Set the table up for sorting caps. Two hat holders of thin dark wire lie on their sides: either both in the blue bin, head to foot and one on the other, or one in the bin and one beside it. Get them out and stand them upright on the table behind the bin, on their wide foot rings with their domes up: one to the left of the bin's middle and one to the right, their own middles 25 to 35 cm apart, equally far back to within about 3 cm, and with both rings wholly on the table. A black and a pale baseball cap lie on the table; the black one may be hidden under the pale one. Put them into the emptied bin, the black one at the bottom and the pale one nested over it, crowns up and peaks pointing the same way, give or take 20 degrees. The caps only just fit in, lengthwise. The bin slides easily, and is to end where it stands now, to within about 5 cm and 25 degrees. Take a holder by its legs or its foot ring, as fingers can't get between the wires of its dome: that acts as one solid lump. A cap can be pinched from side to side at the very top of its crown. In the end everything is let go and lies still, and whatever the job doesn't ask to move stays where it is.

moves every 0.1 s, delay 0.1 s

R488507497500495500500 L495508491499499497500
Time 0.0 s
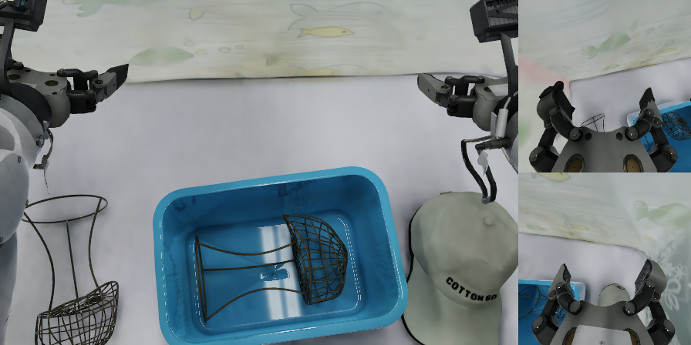C572 R565646329486560579598498519121e592661224 L448644332512560579598504482121e420657222

R476514494499490500500 L490515482497498495500
R468519491498488500493 L487521477496497494489e484506473
R467519490498487500493e510499494 L488522475496496494489e480504470
R470518491498488500495e513497495 L488520478496497495493
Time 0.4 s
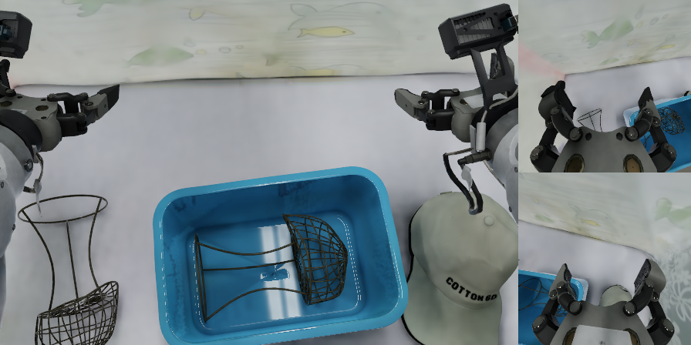C572 R555651327475560576595498532117e592662222 L444649325514561578599496485114e417659215

R475518491498489499483 L489520477496497494479
R471518490498488500484 L487522476496496494480e486503467
R468518489497487500490 L488524474496496493487e483500464
R467517487497487500483e505496502 L486524473495496494478
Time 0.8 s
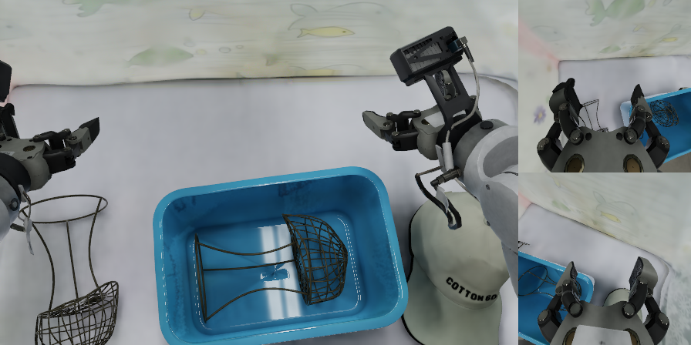C572 R544657323463562569588499548099e595662221 L440657315517564575599486490092e413661203

R468515487497487500484e507494504 L486525473495496494480
R472514487497488498490 L486524474495496494488
R473512486497488498483 L486524474494497493478e490495466
R472511484496487499484 L486523474494497493479e487492467
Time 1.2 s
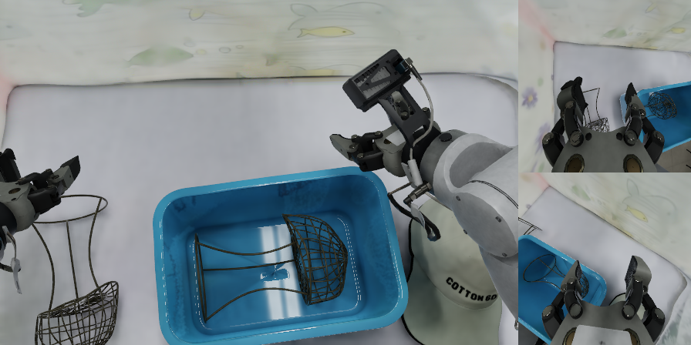C572 R531663318452565558577501563080e596661222 L435666305519567571597476497067e411662190

R474511484496487499490e504493508 L484523474494496495487
R476510483496488499483e507492509 L485523473493496494488
R479510483496488498485 L486523473493496494490
R479510482496488498491 L486523474493496495494e494491473
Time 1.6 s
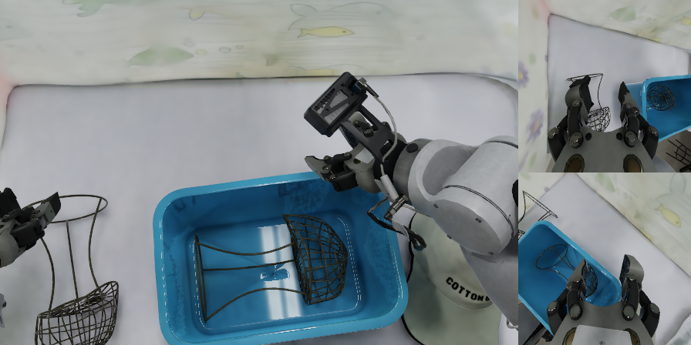C572 R521667312443569545565504576058e596659225 L430675294522571566594468504044e409660178

R480510481496487498487 L487524474492497495500e491489474
R481509480496487499487e505490510 L485526474491497496500
R482509482496488499492e508488511 L486526474492496495500
R485512481496487497500 L489528478493496495500
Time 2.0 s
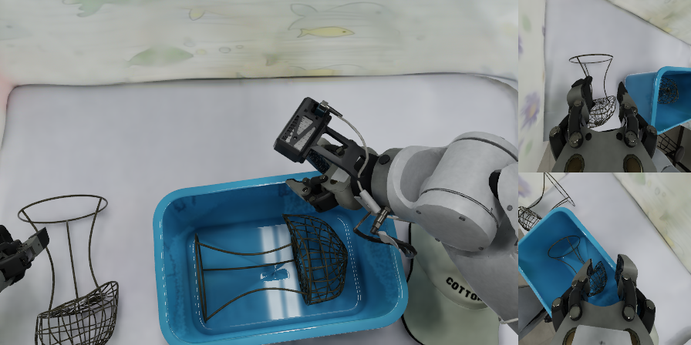C572 R512670304437572529550508586041e596657228 L425684284524576560592462512041e408657169

R485513479496486498500 L490532480492496496500e497492484
R486511481497488499500 L493527485494497497500e494491488
R485515480496488499500e503491509 L495527490496498498500
R483519476495485499500e503489512 L497529496497499498500
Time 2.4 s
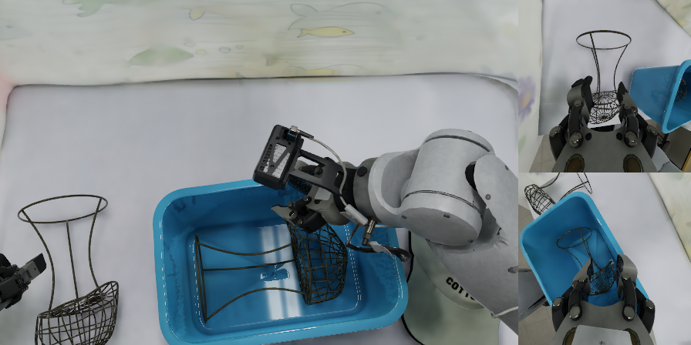C572 R506675296434574514533512594041e596655230 L421695278526580554589458520041e409655163

R491517483497488498500 L499523498497499498500
R491519487498491499500 L500510499
R488522486498491500500
R487523486497491500500e496497506
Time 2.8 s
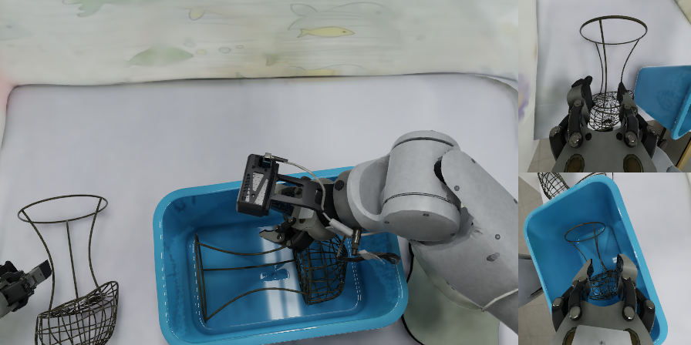C572 R501682290434575500517515597041e595653233 L420702276527581552588457522041e409655163

R490518489498493500500e499495507
R494514494499496500500
R496513497499498500500
R496512497
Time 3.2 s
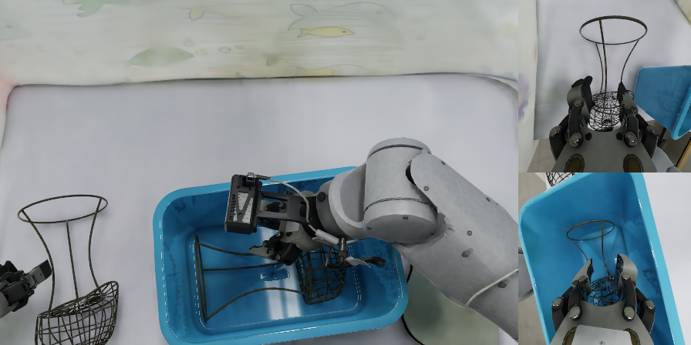C572 R498689286434575493509517598041e594653235 L420702277527581552588457522041e410655163

R496510496499498500500
R496508496
R496508497500498500500
R496508497
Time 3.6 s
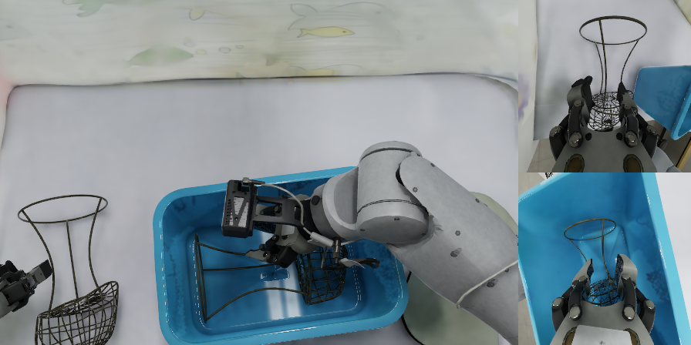C572 R496692286435575491507518598041e593653235 L420702277527581552588457522041e410655163

R496508497499499501500
R497506498
R499504498
R499502498
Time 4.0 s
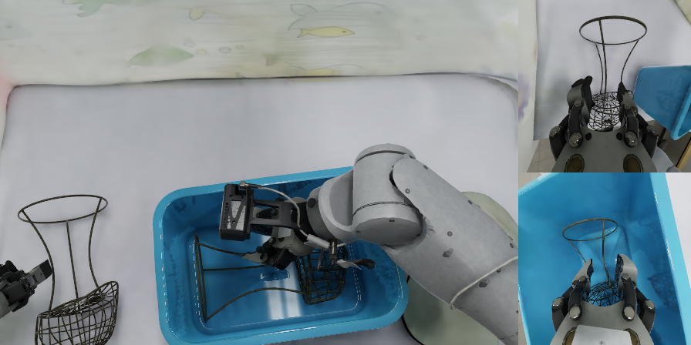C572 R495695285434574490506518598041e592654234 L420702277527581552588457522041e410656163

hold
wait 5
R493507499 L503509506
R486514497 L505518511
R484518495 L507520512
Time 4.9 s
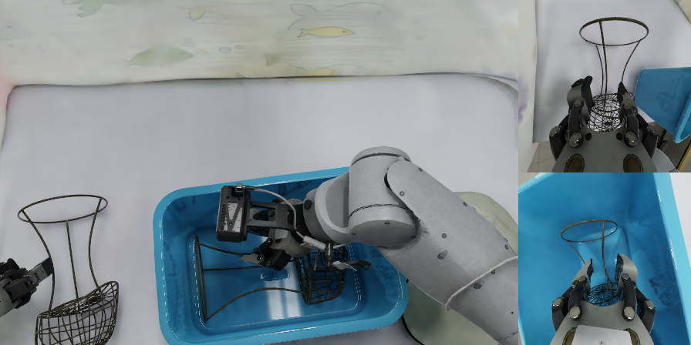C572 R493697285434574490506518598041e590655234 L421705278526581553588457522041e410656164

R485517496 L507518512
R488514498 L506515510
R490512498 L505512508
R494507499500500500460 L502506504500500500460
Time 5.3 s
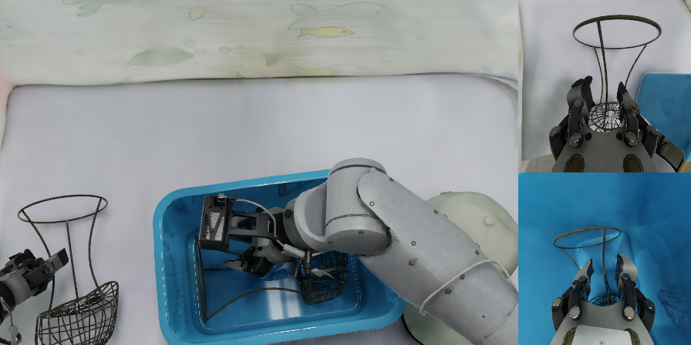C572 R488703284434574490506518598041e586657234 L423711283527581552588457522041e411658168

R498502499500499500460 L501501501500500500460
R500500500500500500474 L500500500500500500474
R501500501500500500492 L500500500500500500493
R502501502500500500493 L500500500500500500493
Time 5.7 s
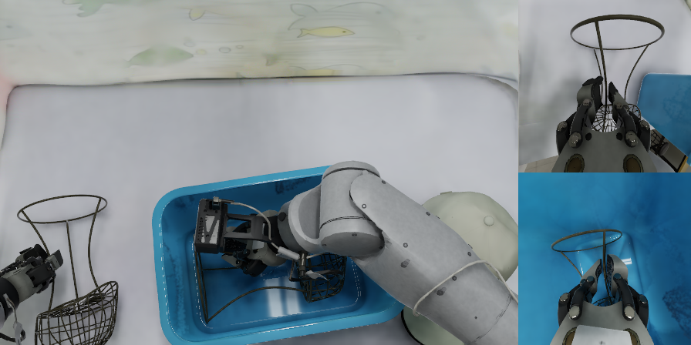C572 R486704283434574489505518598009e585657234 L424712283527581552588457522009e411659169

R502501502500500500493 L500500500500500500493
R502492502 L500491500
R502483501 L500482500
R500474502 L499473502
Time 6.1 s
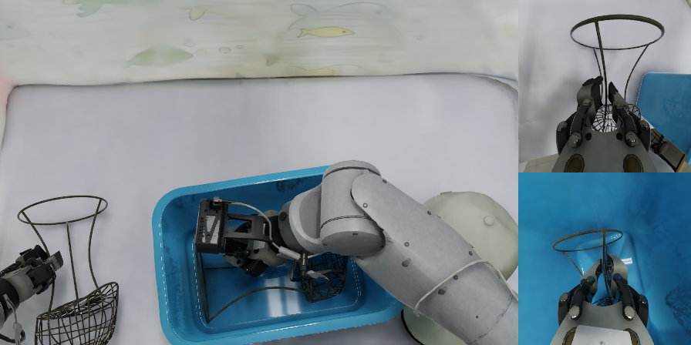C572 R487703282434575489505519598008e585657234 L424711283527581552588457522009e411659169

R497467503 L499470502
R498477503 L499480502
R499488503 L499491502
R499496502 L499497501
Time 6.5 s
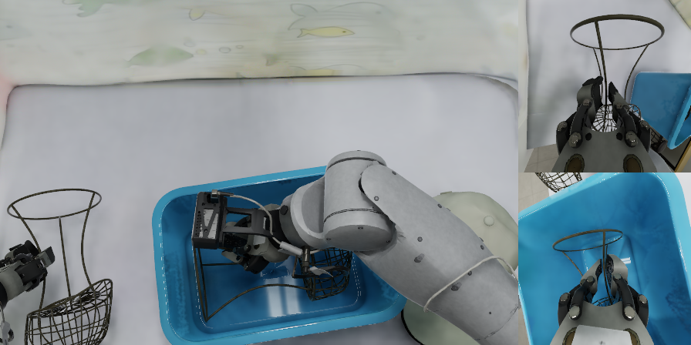C572 R487695283434575489505519598008e586655236 L424703283527581552588457522009e409658169

R498496501 L500497501
R498495501 L500498501
R498495501
R499496501
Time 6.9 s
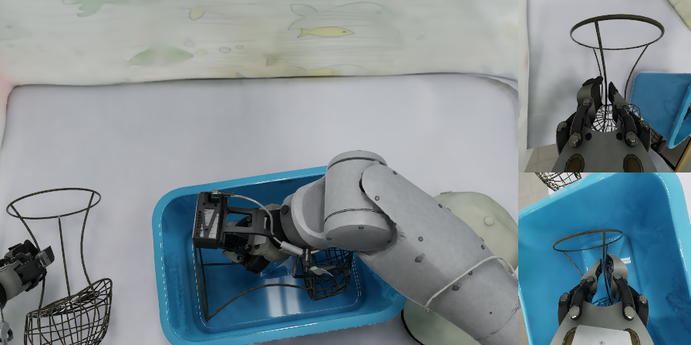C572 R487695283434575489505519598008e586655236 L424703283527581552588457522009e409658169

R499497501
hold
hold
hold
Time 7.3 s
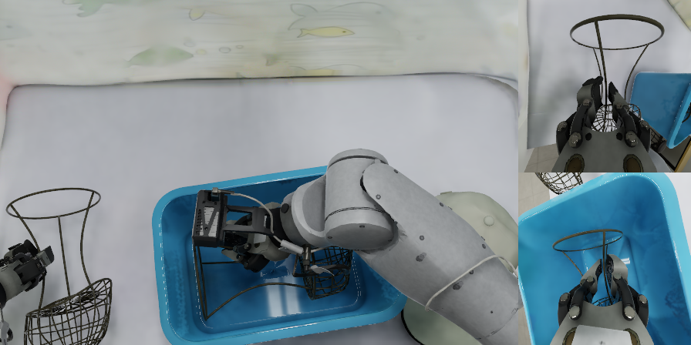C572 R487694283434574489505518598008e586655236 L424703283527581552588457522009e409658169

hold
R501493501497501500493 L504492497500500497493
R503487502494503499493 L509484493499500494493
R505481506491504498493 L513478490499500491493
R507479506490504499493 L515475488498499490493
R508476508488505499493e504481517 L517470486498499488493e493493492
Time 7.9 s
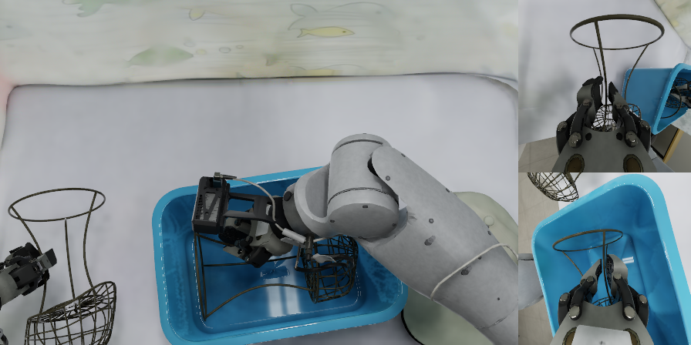C572 R488689284434574484509529595008e586652239 L428695280534579551583449523009e409657168

R509477508486505499493e506477519 L521465485498500486493e490490491
R512481511488505498493 L519468485498501487493
R513484510488506498493 L519471487498501488493
R510485507488506498493 L517474489498500488493e493492495
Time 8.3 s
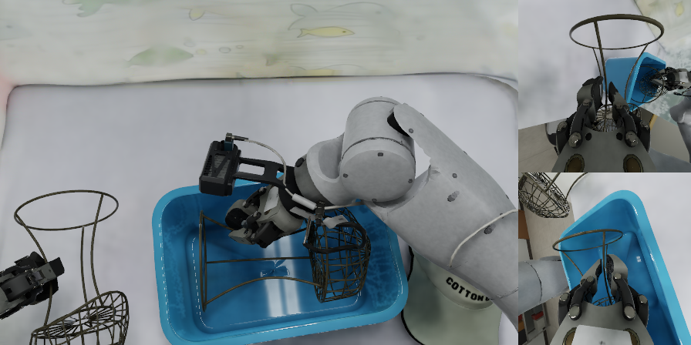C572 R491680287433570474515547587008e587646244 L437681275549572549572434524009e407655166

R509484508488506499493e506480512 L519473491498500487493e490491495
R509484509487507500493e508477513 L519474491497500487493
R513490511490506498493 L517479493498501489493
R514490510487507498493 L518477496498500486493e496497500
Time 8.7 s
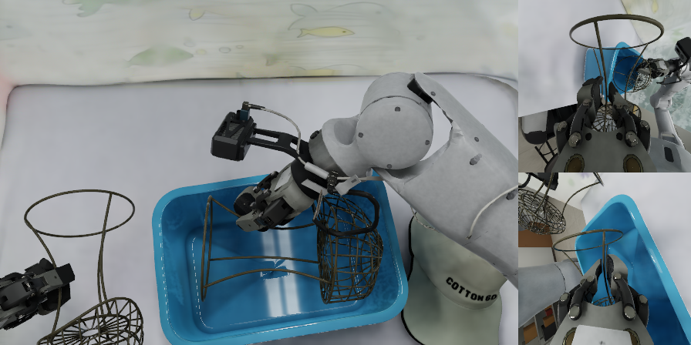C572 R495673289431565468523561576008e588640248 L445669271562563547558423526009e406654165

R513487509483509499493 L521474497496499482493e495497500
R513484513483510500493e505482508 L520478499495499482493
R512485513483510500493e507480508 L518480503495498482493
R516490515484511498493 L516484508495497481493
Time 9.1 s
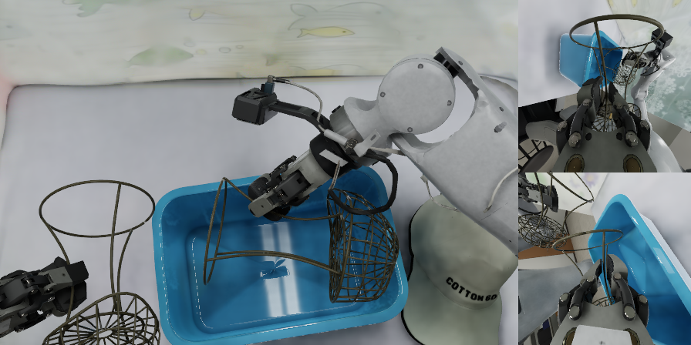C572 R499667293427556462530577556008e589635250 L452658271574549546537413531009e406654166

R516491513483511498493 L516487511496497481493e507507506
R514492512483511499493 L513493515495496481493e507506506
R512491514484512499493e506489503 L511498515494495482493
R512493514484512499493e507488502 L508501520494494482493
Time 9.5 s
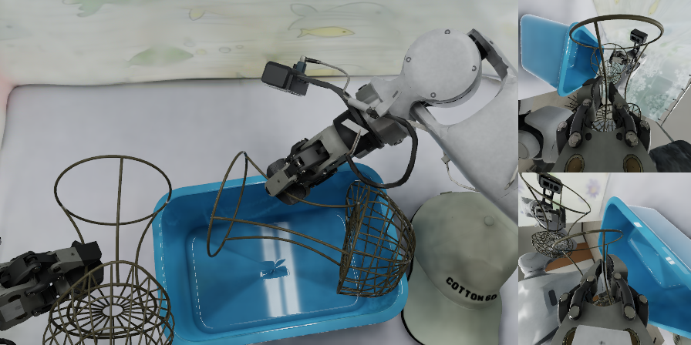C572 R504663298421548461538587530008e590632252 L457653277582531548511409539009e411658169

R515496514484512498493 L508502522494494482493
R514498514484513498493 L506507526494493482493
R513499513484512499493 L505509528494493482493e521512514
R512500514484513500493 L503513530493492483493e519510514
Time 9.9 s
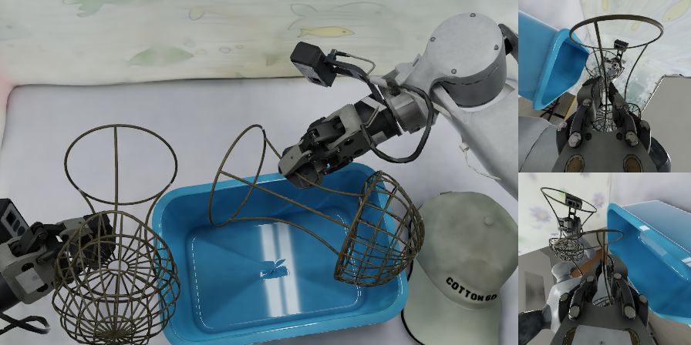C572 R509661303416541465543590502008e592629252 L458654287582515555485413546009e420664174

R511501513484513499493e507496499 L502515531492491485493
R508502508490508499493e506493500 L503509518495495490493
R509504508492507498493 L503508518496496491493
R509503511488510499493 L501513525494493489493
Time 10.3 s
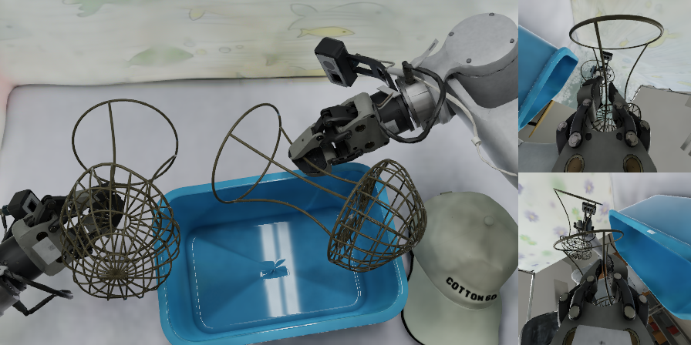C572 R512662307411536471543588479008e594629251 L457660298577506563465421551009e427668180

R508504508490508499493 L502512520495494491493
R508505508491508499493 L503511520495494491493e509502509
R508503510488510500493 L501516526493492490493e511503513
R507503509490508500493 L502515520494495492493
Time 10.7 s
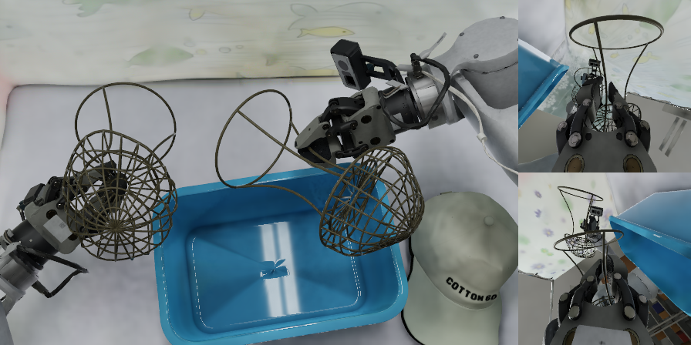C572 R514663310409534477540583461008e595630251 L455666308570503571450431552009e433669184

R507505509490509500493 L503513520493494492493
R507506511488511500493e507501496 L502516525491492491493
R507505507491508500494e506499498 L503512519493494492493e510501511
R509509508491508498493 L502512520492494493493e508500511
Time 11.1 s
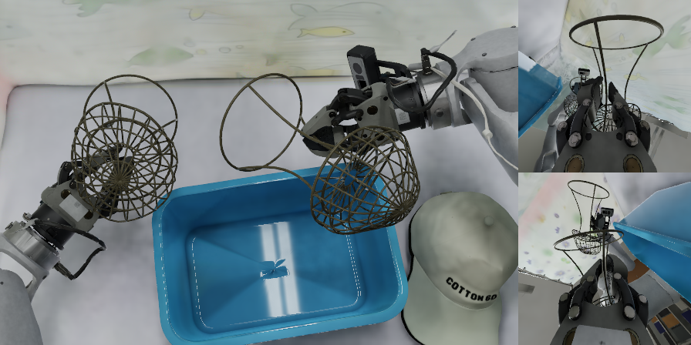C572 R516665314406531485534576444008e596631249 L454674318562505578437444554009e440670190

R508509511487511498493 L502519524489492493493
R506507508491508500493 L504512516493495494493
R507507508491509500493 L505509515493495494493
R508509512488513500493 L503516520488492493493
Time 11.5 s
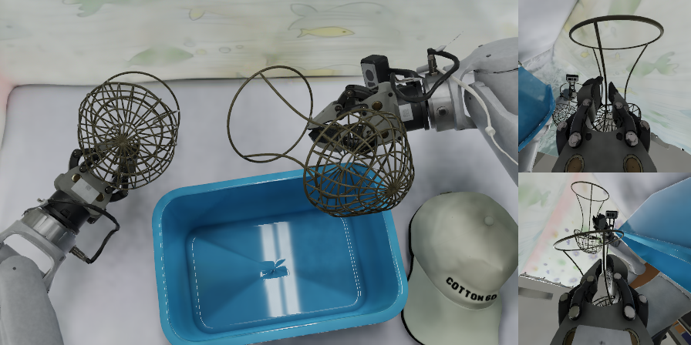C572 R519668317406532493528566430008e598632248 L453682325555512583428456554009e445670195

R509513512486514499493 L506520522485492491493e516497518
R508514512485514499493 L507517521486493491493e511496518
R507514512486514500493 L508518517486494494493
R507515512486514500493e504504495 L510517515485494493493
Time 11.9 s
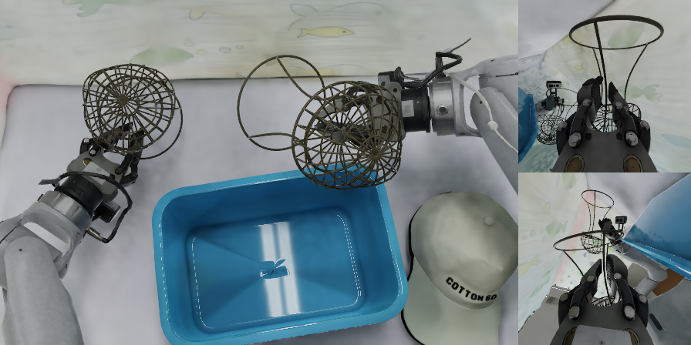C572 R522674322407535506513550414008e599636245 L453692333547526584419475553009e451669202

R507516511486514500493e504502496 L508514512486495493493
R509519510486513498493 L507512510488497493493e503496514
R508519510486513499493 L506513507489498494493e494498510
R506519511486514499493 L506517503490499496493
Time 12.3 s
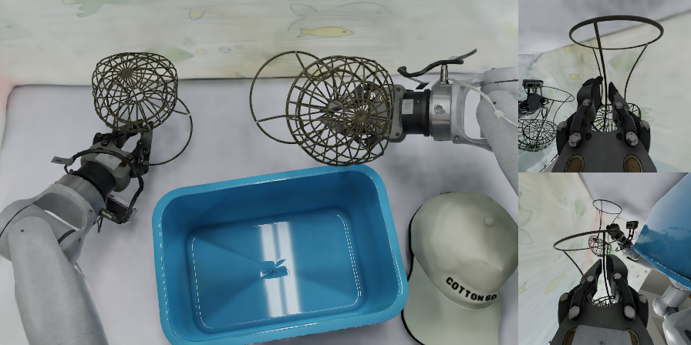C572 R525680326410540517495531405008e600639243 L454701337544540581414494550009e457667209

R506520510486514499493 L505517502494499497493
R505520509487514500493e502500499 L504517502
R505521509487514500493e502497501 L503515502e479504496
R508526507486513497493 L503513501e476504495
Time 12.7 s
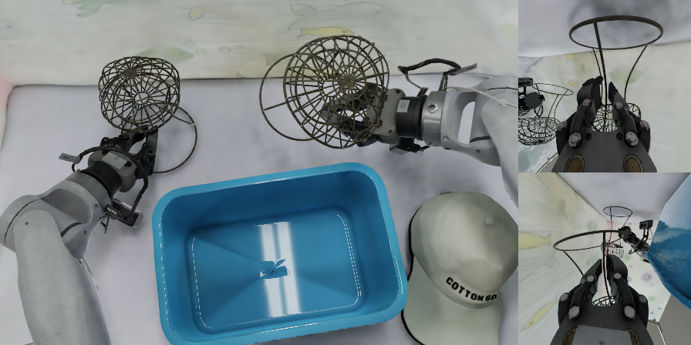C572 R526688330415545527475511404008e599641242 L455709338543545578412501548009e455666211

R508526507486514497493 L504508498
R505527506486514498493 L505503498
R505528504486514499493 L504501499
R505530503486514499493 L504501499e488501497
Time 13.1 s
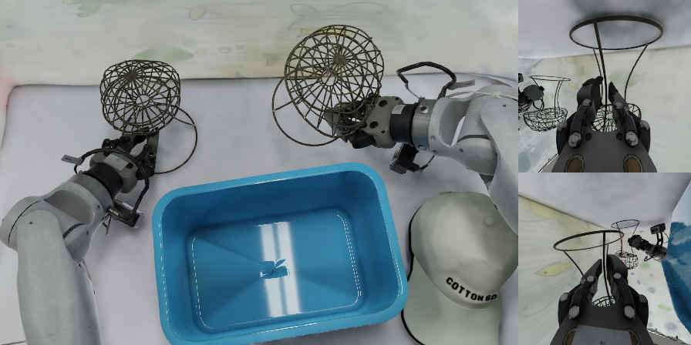C572 R529699332424556533456493410008e597643242 L455711338544545578413500549009e449667210

R503530500488511498493 L504501499e486502496
R500526498491509499493 L502501499
R499520497494507499493
R500512498497504500493
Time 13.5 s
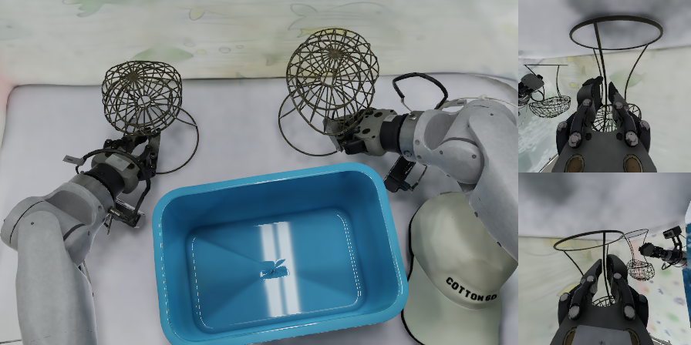C572 R530709332431563535443482420008e594645242 L456712338544545578413500549009e447668209

R500509500 Le487501498
R501510501 Le485501497
R501511500499501500493
R500511499
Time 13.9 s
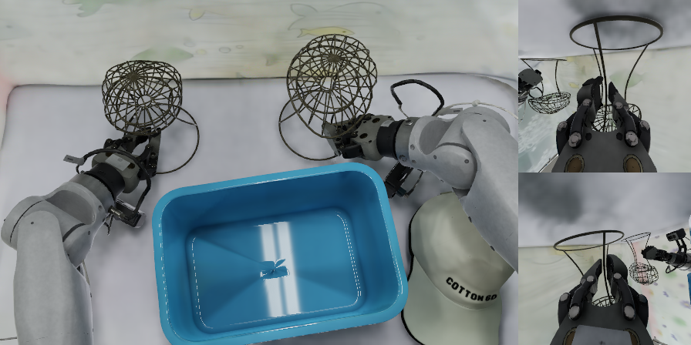C572 R530713332432564536441480422008e592647241 L456712338544545578413500549009e444668209

R499509499
R500508499
R500509499 Le489500498
R500509500 Le488500498
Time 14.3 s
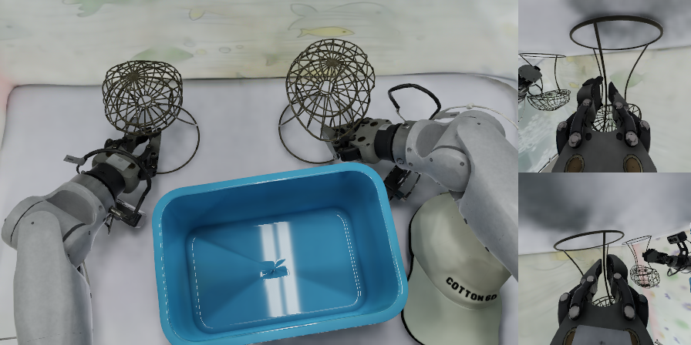C572 R530717332432564535440479422008e590647242 L456712338544544578413501549009e443668208

R500506500
R501502500
R502502499
R501502499
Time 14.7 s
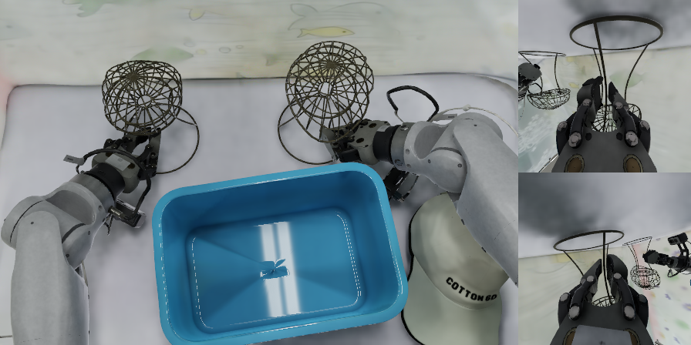C572 R529718332432564535440479422008e589647242 L456712338544545578413500549009e441668208

R501502499
R501502499
R501502499
R501501500
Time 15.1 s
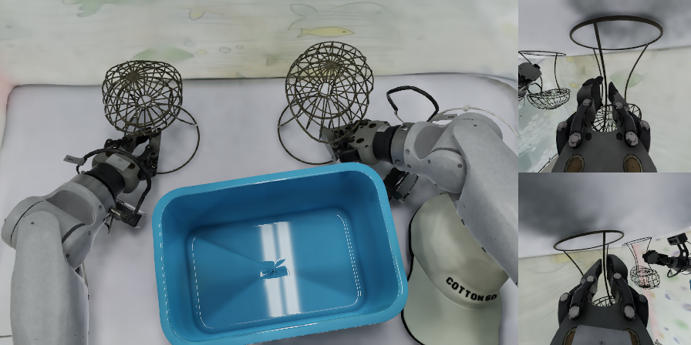C572 R529718332432564535441479422008e589647242 L456712338544545578413501549009e441668208

R501501500
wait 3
R501501500500500499533 L500500500500500500533
R501501500500500499533 L500500500500500500533
R500500500500500500525 L500501499499500500525
